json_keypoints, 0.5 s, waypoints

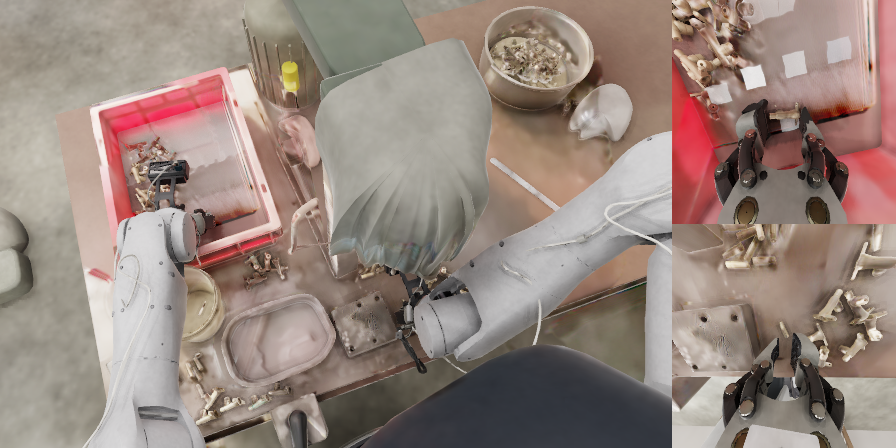R 318 -181 29, 31 -6 -95, -17 -98 0, 16. L 672 125 49, 49 -18 -86, -34 -94 0, 42. Camera 203 42 937, 34 -17 -92, -45 -89 0
{"right": {"points": [280.1, -174.2, 142.3, 321.1, -163.1, 28.6, 314.7, -198.9, 28.6]}, "left": {"points": [614.0, 146.0, 152.1, 661.7, 95.7, 49.5, 683.0, 153.7, 49.5]}}

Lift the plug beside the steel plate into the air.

{"right": {"points": [285.1, -171.6, 131.7, 326.0, -161.4, 17.9, 319.5, -196.1, 18.0]}, "left": {"points": [613.9, 146.0, 151.9, 668.8, 115.3, 49.2, 675.7, 134.0, 49.2]}}
